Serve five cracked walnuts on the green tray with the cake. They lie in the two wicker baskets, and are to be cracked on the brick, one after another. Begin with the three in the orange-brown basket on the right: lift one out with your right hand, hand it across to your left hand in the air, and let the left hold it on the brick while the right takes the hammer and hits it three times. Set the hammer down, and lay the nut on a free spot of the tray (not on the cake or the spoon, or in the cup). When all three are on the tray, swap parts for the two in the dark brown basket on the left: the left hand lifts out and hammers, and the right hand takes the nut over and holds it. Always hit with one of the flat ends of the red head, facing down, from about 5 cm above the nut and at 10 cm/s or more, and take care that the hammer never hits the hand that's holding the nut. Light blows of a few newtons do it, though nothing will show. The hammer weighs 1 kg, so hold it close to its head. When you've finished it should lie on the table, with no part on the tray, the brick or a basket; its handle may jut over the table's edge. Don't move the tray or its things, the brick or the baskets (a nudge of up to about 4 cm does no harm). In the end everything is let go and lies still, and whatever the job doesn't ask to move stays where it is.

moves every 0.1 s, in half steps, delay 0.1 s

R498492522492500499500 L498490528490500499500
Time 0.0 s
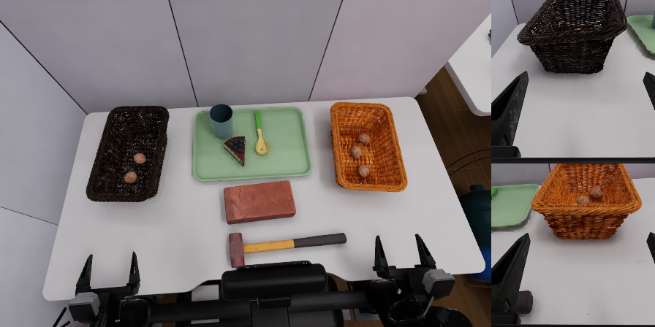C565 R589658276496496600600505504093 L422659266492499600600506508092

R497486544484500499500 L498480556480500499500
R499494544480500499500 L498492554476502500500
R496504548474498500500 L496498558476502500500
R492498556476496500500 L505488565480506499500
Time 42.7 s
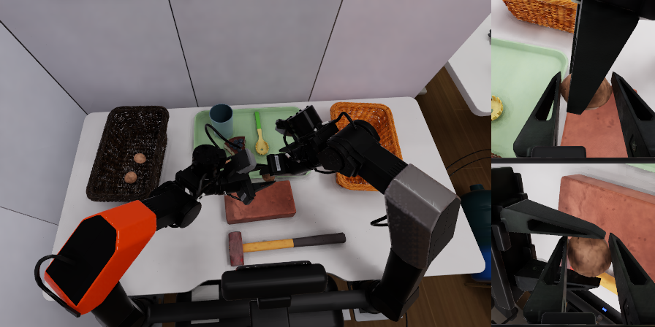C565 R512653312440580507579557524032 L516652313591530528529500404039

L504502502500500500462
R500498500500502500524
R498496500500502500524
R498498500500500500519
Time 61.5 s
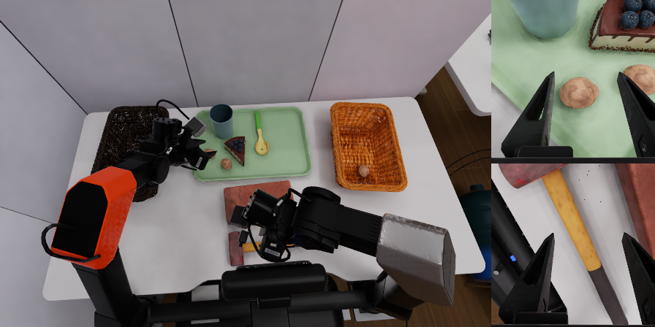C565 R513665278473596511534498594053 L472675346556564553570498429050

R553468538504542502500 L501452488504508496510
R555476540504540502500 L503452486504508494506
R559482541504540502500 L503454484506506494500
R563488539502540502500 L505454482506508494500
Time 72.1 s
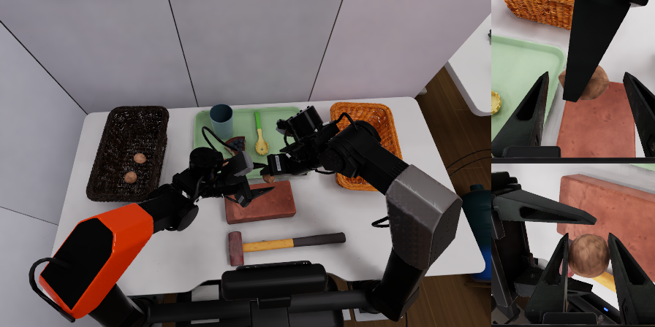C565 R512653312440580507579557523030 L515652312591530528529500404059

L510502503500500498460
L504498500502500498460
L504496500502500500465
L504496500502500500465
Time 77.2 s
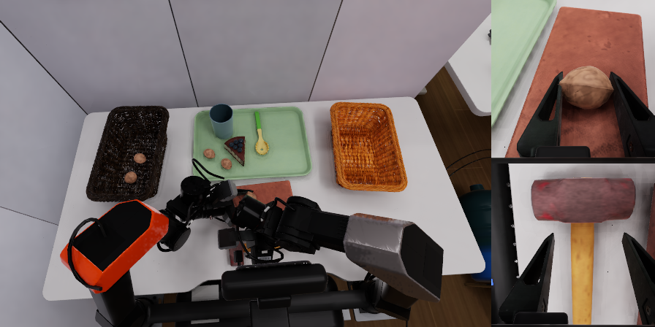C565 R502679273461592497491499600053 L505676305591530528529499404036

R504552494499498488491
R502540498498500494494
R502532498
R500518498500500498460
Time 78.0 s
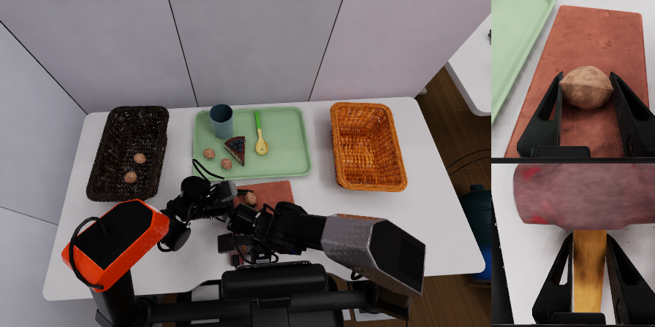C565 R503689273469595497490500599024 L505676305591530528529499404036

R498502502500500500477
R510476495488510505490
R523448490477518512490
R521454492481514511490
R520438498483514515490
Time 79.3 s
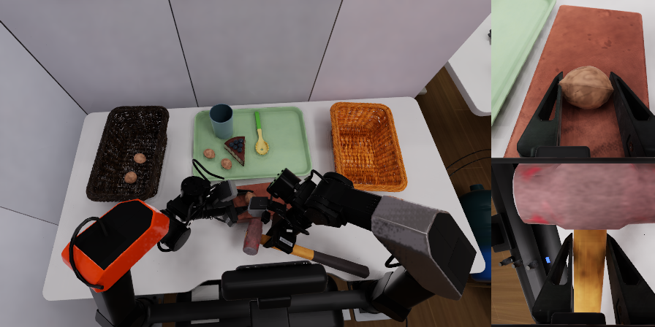C565 R513672274446579471521546586024 L505676305591530528529499404036

R500434526478524530490
R496436526478524532490
R494438526478522532490
R490440525478522530490
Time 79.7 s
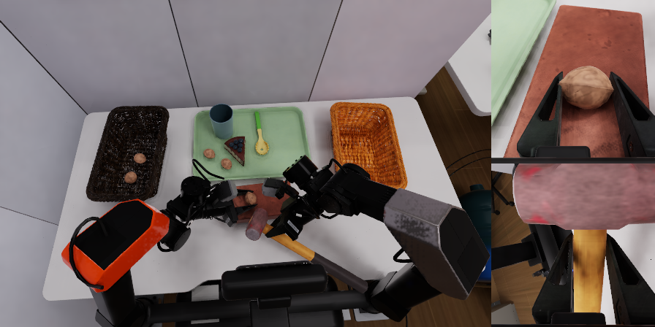C565 R514666278431565468529565570024 L505676305591530528529499404036

R488442525478522530490
R488444525480522533490
R488442523480522533490
R488442523480520531490
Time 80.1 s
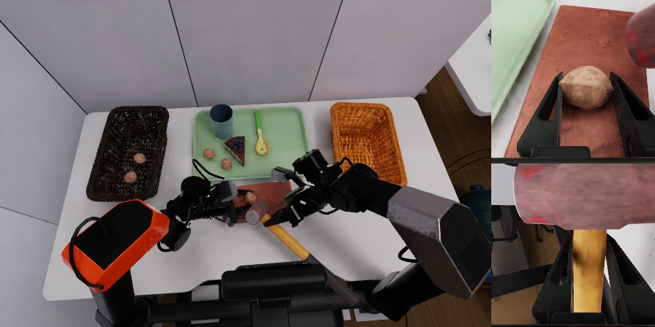C565 R513662283419550471532581549024 L505677305591530528529499404036

R486440521482518533490
R484442521484520533490
R484442521485520533490
R487444517488516531490
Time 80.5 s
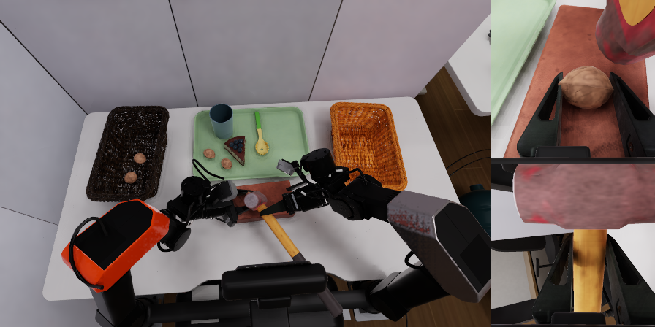C565 R510659288409535478529592524024 L505677305591530528529499404036

R489444515492514529490
R491448513498510526490
R496458506507504519490
R493460508507504517490
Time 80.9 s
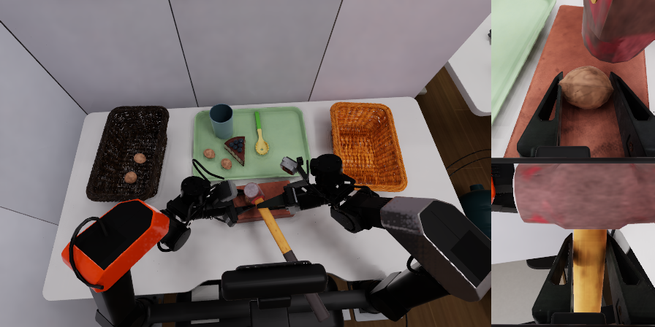C565 R508656291404523485522597508024 L505677305591530528529499404036

R491454509501506518490
R489452513502508520490
R487454509502508520490
R492458505507504517490
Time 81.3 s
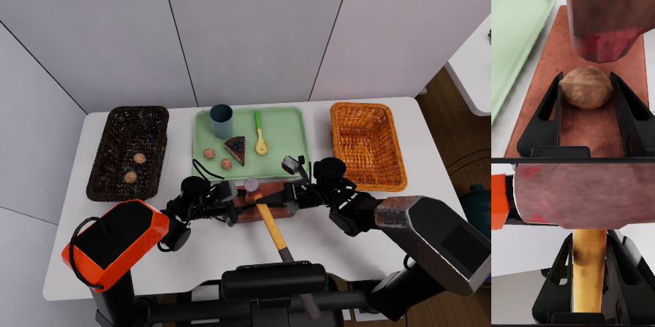C565 R506655294402518491518598498024 L505677305591530528529499404036

R496460500513498513490
R498456498515498513490
R498454498515498513490
R498454498515496513490
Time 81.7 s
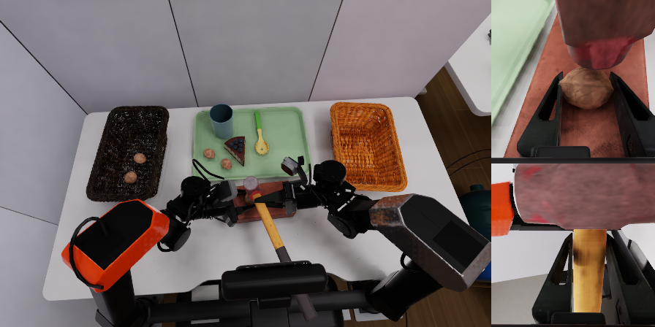C565 R506655294402516493517599495024 L505677305591530528529499404036

R498454498515496513490
R498458500513498511490
R498470500510500507490
R500486500
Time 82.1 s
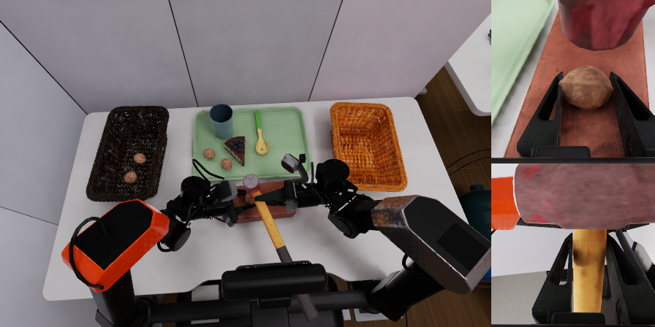C565 R505651294401512492512599501024 L505677305591530528529499404036

hold
hold
hold
R500488500
R500476500
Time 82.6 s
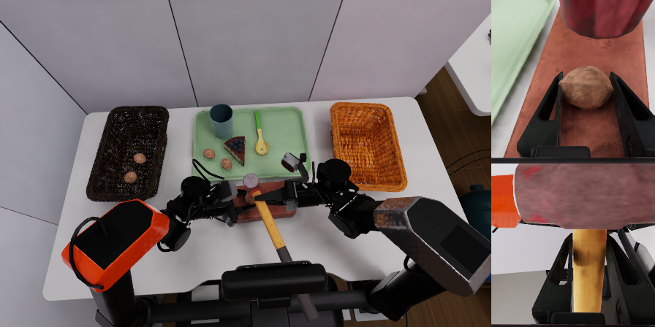C565 R505650294401512492512599502024 L505677305591530528529499404036

R500506500
R500540500
R500580500
R500604500492500493490
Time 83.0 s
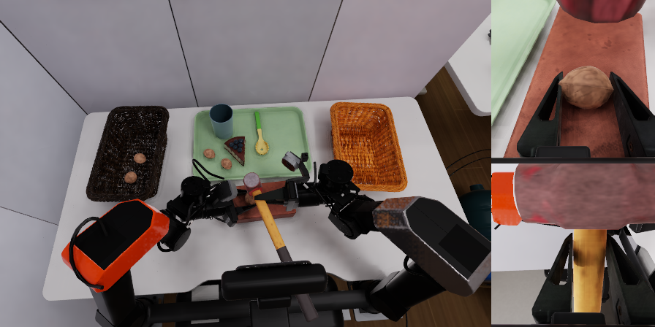C565 R505650294401509493508599505024 L505677305591530528529499404036

R500596502492500493490
R500532502492500495490
R502472502494500496490
R502452502496502496490
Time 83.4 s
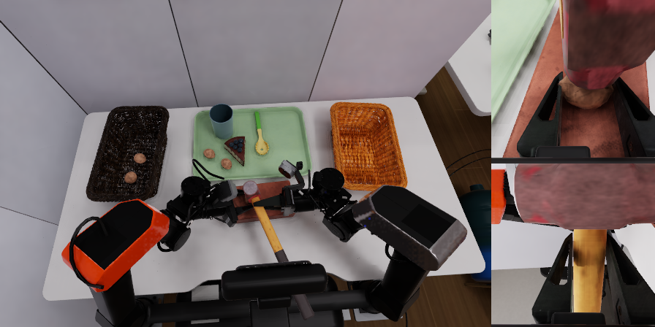C565 R505659293401511491510599503024 L505677305591530528529499404036

R504428500
R502414500506502504490
R502466500506502504490
R502524498
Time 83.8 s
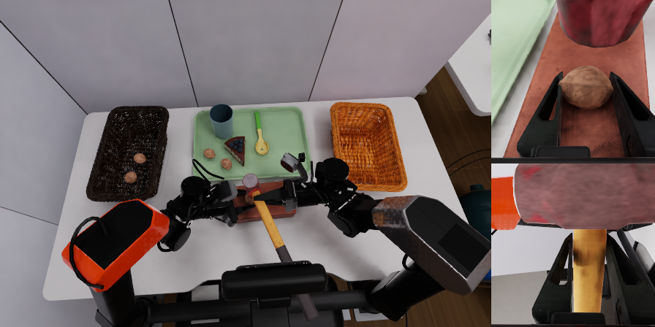C565 R505649294401511492511599502024 L505677305591530528529499404036

R502578496
R500606498491500491490
R500596502490500493490
R500532502494500496490
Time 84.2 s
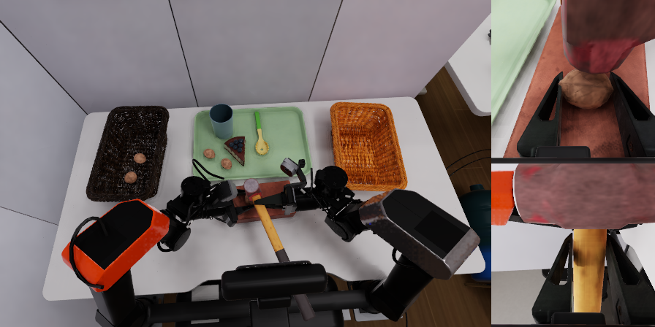C565 R505658293401509492509599504024 L505677305591530528529499404036

R500474502494500496490
R502450502494502496490
R504428500
R502414500506502504490
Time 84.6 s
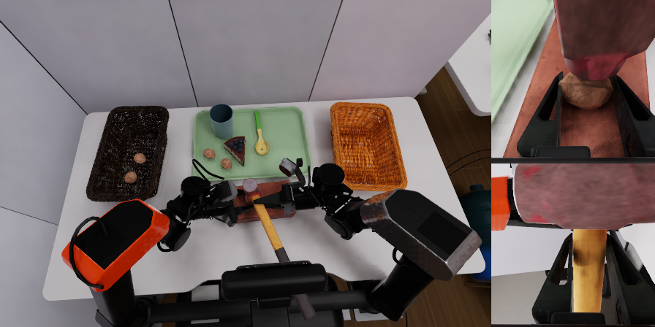C565 R505656294401513492513599499024 L505677305591530528529499404036

R502468498506502502490
R502524496506500502490
R500578496
R500602498492500493490
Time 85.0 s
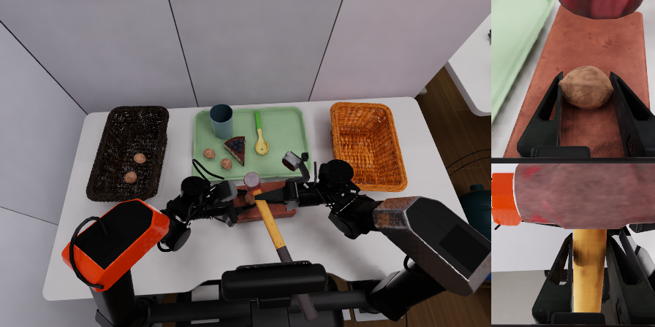C565 R506650294401509493509599505024 L505677305591530528529499404036

R500596502492500493490
R500532502494500496490
R500472502494500496490
R502450502494502496490
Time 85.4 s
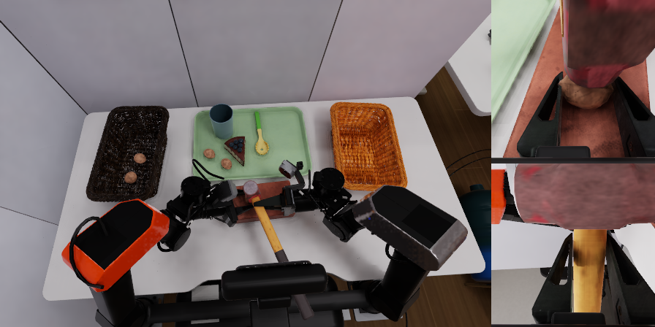C565 R505660293401511491510599503024 L505677305591530528529499404036

R505432492510496495490
R505422484525486494490
R508436477529480490490
R508454473533478488490
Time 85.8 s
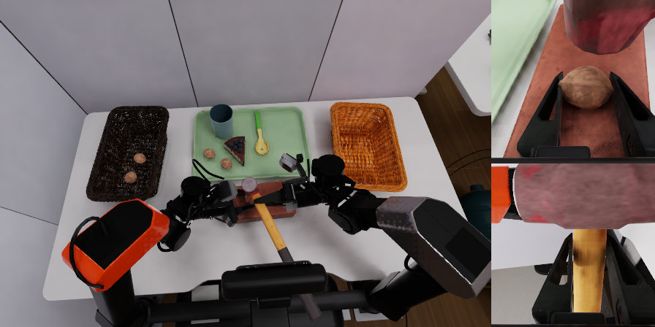C565 R506651292403519487518598510024 L505677305591530528529499404036

R508480471529478484490 L492482501498496504490
R506494470525476482490 L484464503495492508490
R504502472523476482490 L475450512493488512490
R502508474523476482490 L468442522495484514490
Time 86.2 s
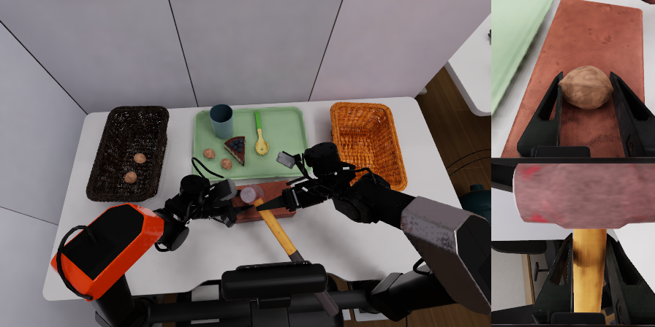C565 R507648288408534479525590536024 L503675305589536529532496405036

R498518472521476482490 L464448531495482516490
R496524472520476479490 L461456533495482514490
R494528469522476480490 L461468537493482516490
R492530469522476480490 L461478539491482515490
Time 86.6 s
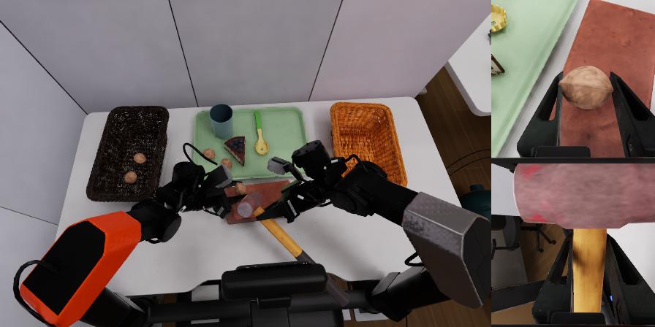C565 R507651283417550474528576558024 L497668310581547535543495410036

R488534467521474482490 L461484541491482515490
R487538465520474479490 L459490543491482517490
R487542465520476479490 L459494541491482517490
R485544465520476479490 L461496543491482517490
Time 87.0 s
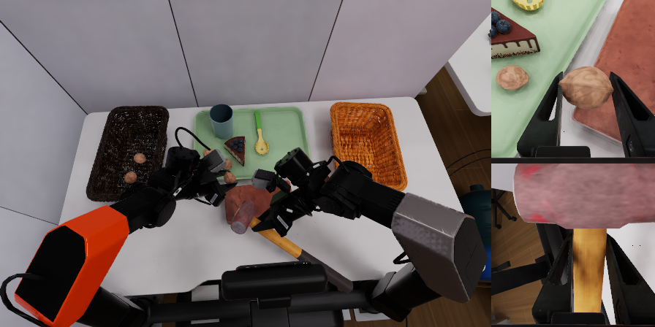C565 R505656279429565474526559576024 L489666317570559540553495416036

R484548467522476478490 L461502541489484517490
R482550467522474478490 L461504543489484517490
R482554469522476478490 L459510543489482517490
R480558470522476478490 L461516541489482519490
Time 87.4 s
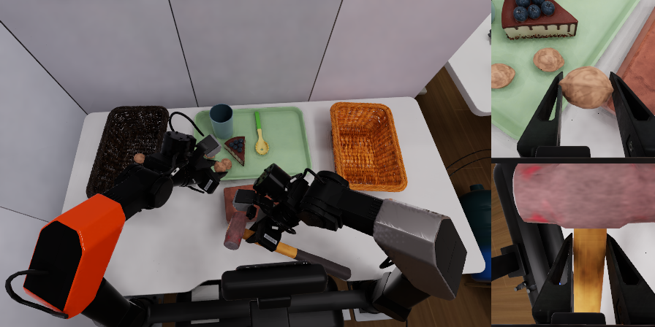C565 R502664274442578478519539590024 L482666324558569543563496422036

R480564476522476476490 L461530539489482519490
R479568480524476476490 L463542539489482517490
R481570485522478476490 L472558528489486513490
R483566489518480477490 L481564519491492509490
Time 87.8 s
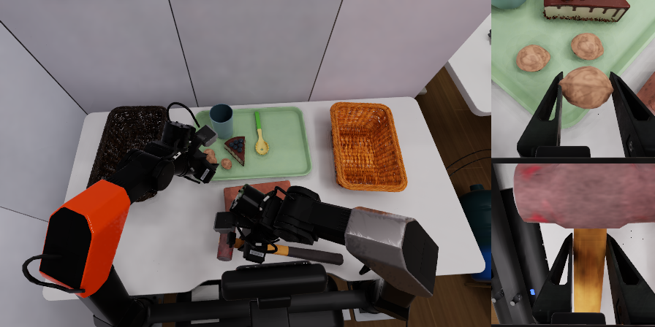C565 R497674272455588487508518598024 L475671331544578544571500429036

R489556491513484481490 L487556511493494508490
R494550496511488483490 L490548505496496506490
R498544496507490484490 L494538504
R498536498507492488490 L494532502
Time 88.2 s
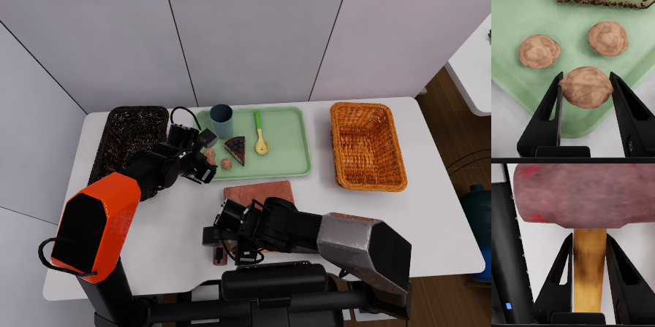C565 R493682272463593493500507600024 L473680333540581543573500431036

R500530498505494488490 L494526500
R504526496505494488490 L494522500
R504524496503494490490 L496520500
R506524494503494490490 L496518502498496500490
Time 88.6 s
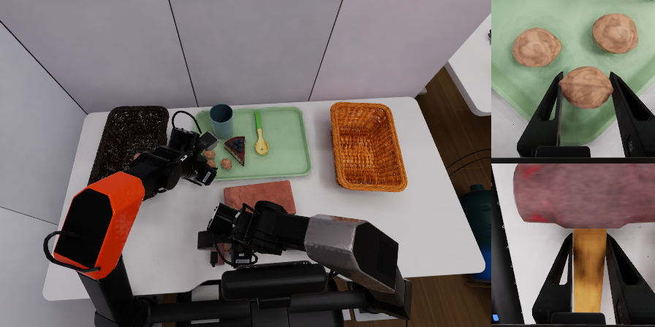C565 R491686272466594497496502600024 L473684334540581543573500432036

R506524496505496490490 L496518500
R508518497503496490490 L496514500
R510512495501498492531 L496508500
R510510497498498494531 L496504500
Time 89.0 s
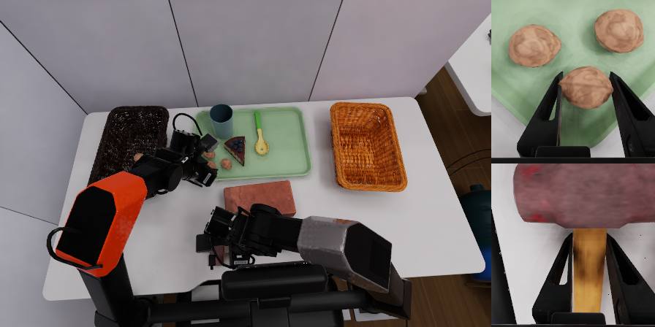C565 R490688273467595499494499600026 L473686334540581543573500432036

R517512493499498492526 L496504502498498502515
R533534488495500482507 L496504502498498502515
R535540489496500480500 L496504502498498502513
R525534492495500484500
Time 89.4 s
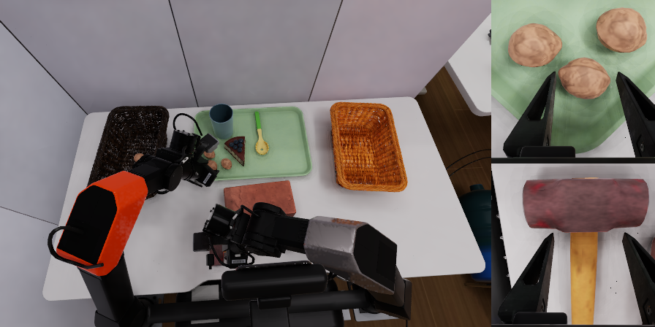C565 R488685273463593500493498600054 L473686334539582543573500432049

R514522495497500490500
R506510498
R504504500
hold
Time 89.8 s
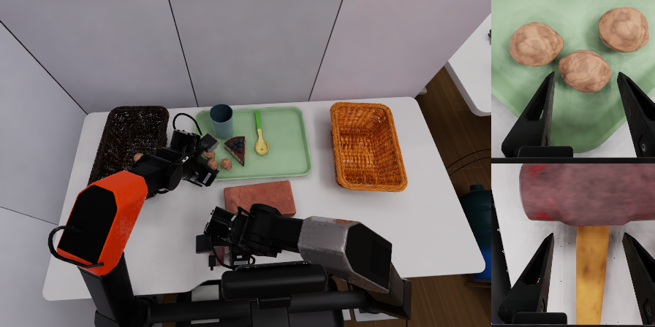C565 R490688272468595498493500600054 L472687334539582543574500432049

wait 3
R500484500500500504500 L498470500500488498505
R500470500502502506500 L498440500500476498500
R500470502501502508500 L502434502502482498500
R500452504501502514500 L502418502504478498500
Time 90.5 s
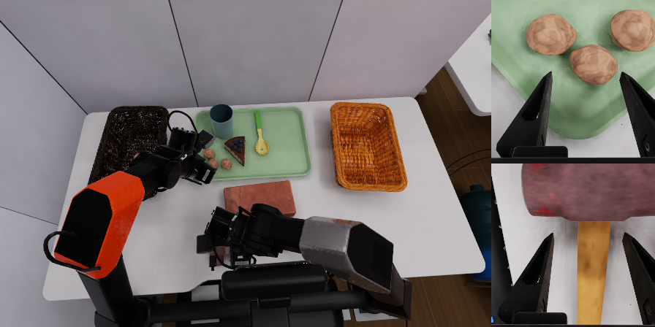C565 R491687272468595498493500600054 L470682334533583545581499442054

R502438506501502518500 L494408500500466498500
R503426510500504522500 L490402501500462498500
R505422514502506524500 L486404505502464498500
R509424519502506526500 L478420504502464498500
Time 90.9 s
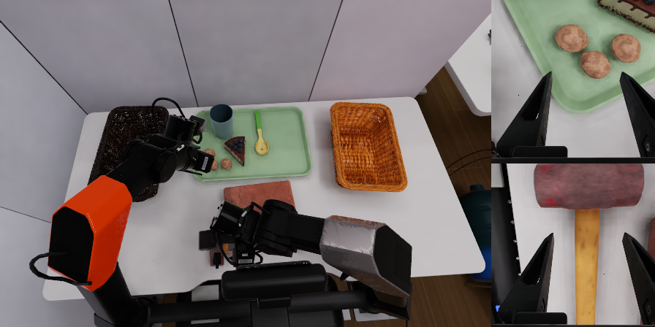C565 R491677273458591499495499600054 L467666335521584550593498464054

R512428521502506526500 L472432504500462498500
R518436525502506526506 L460448505500462498500
R518440525502504526506 L451460508500462498500
R522446530502504526500 L437478509498460498500
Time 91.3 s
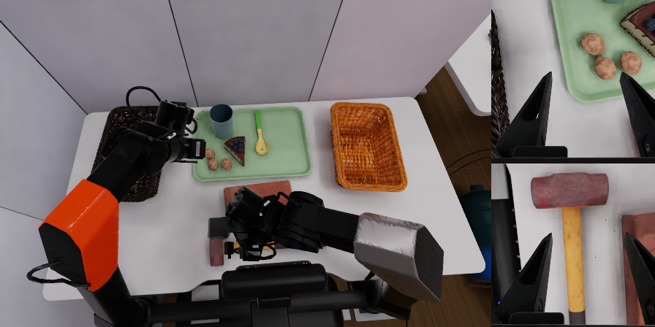C565 R493666277445583501499498600058 L461654335508584554600496491054

R522450532502506526500 L429488513498460498500
R524458534502506526500 L423498510496460500500
R524462534502504524500 L421500510496458500500
R518474521501504514500 L451500508498474500500
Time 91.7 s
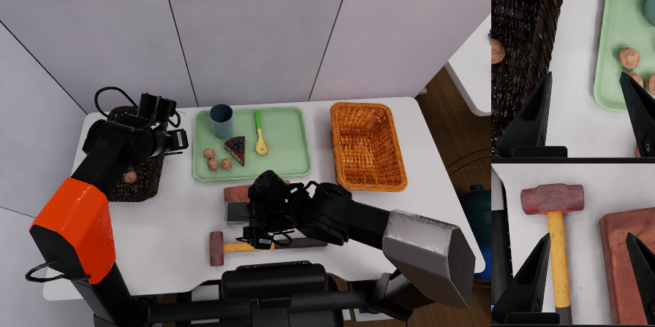C565 R496659283432573503502498600059 L447652337493585553598495520054

R516476523501504516500 L451502508498476500500
R516476529500504522500 L439504507498468500500
R514484527503504514500 L451502506498476500500
R514484525503504514500 L451504506498474500500
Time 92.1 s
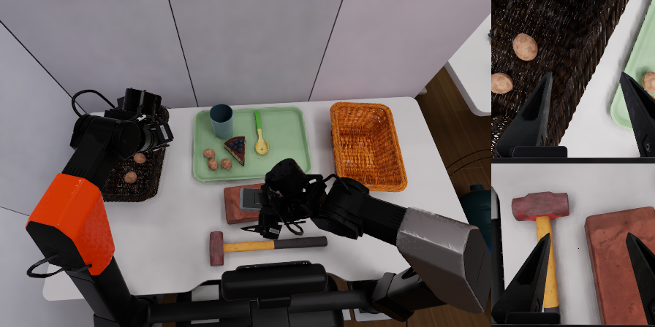C565 R499655288424565505505499600059 L436652339483585550592495539054

R512480531502504520500 L439504509498466500500
R514486527501504514500 L453506507496476500500
R512488527501502514500 L455512509496476498500
R512486533501502520500 L447518508494466496500
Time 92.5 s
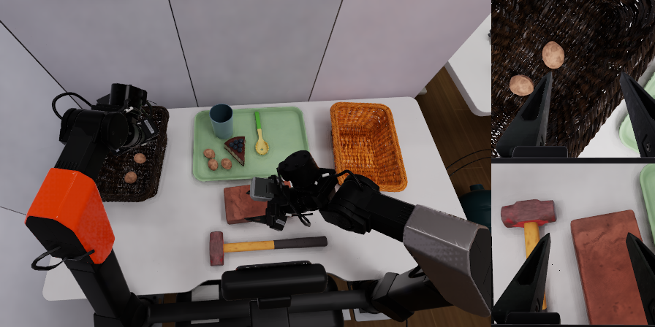C565 R501652292418557506507499600059 L426652340475586545583495556054

R517488545502506522500 L443532508491460491500
R515490545502506522500 L451546508487462489500
R513492543501506520500 L467558506485468487500
R511494539501506518500 L479560506487474485500
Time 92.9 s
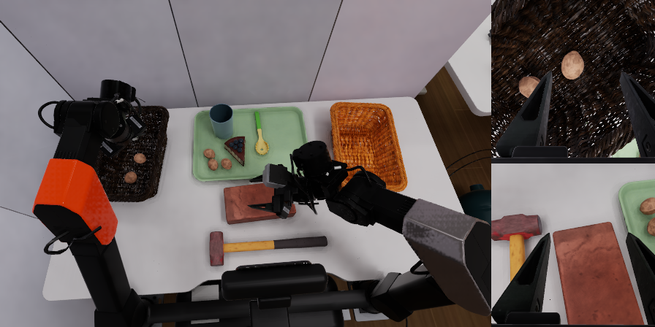C565 R503650300411544509509498600059 L417657340470590533565494575054

R508498531501504514500 L486550503489480487500
R506500525499502510500 L492540501491484489500
R504502520497502508500 L496532502493488491500
R505502518499502508500 L500528500492492493500
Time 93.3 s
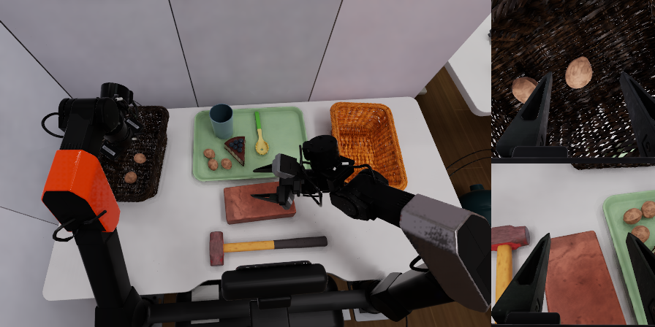C565 R504648306407535511511499599059 L414666341474594523554494584054

R505504514 L500524500494494494500
R503504512500502504500 L500520500496494494500
R503502512500502504500 L498518500496494494500
R503502512498502506500 L500518500494494494500
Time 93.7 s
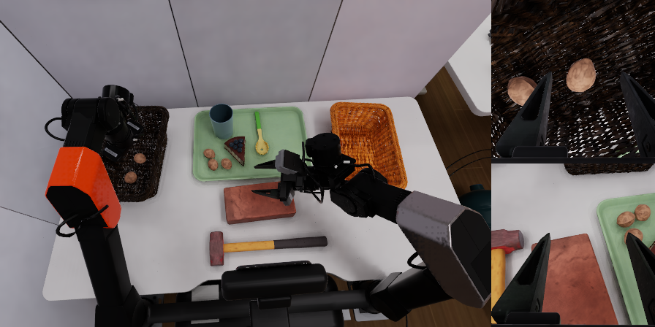C565 R505648308406532512512499599059 L414669341477595519549495587054

R503502512 L500518500496494496500
R501502508 L500514502
R502502504 L502506498
hold
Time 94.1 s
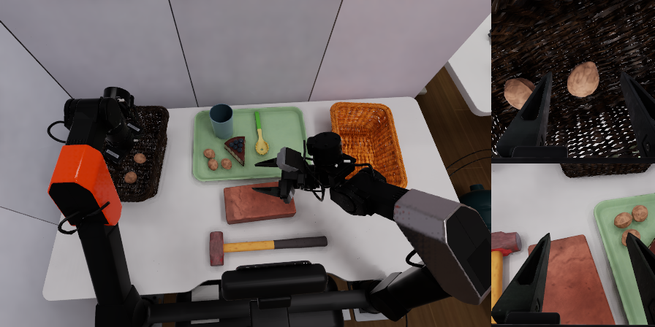C565 R505649309405530512513500599059 L414672341478596516546496589054

hold
hold
hold
hold
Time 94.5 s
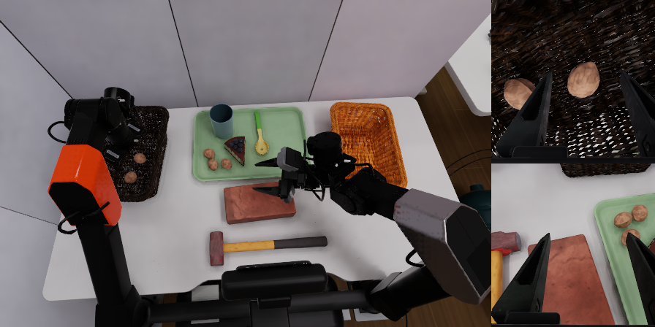C565 R505649310405530512513500599059 L414673341478596515546496589054

L506514498498486498500
L512528497496472498500
L512540497494476498500
L512550497490486499500
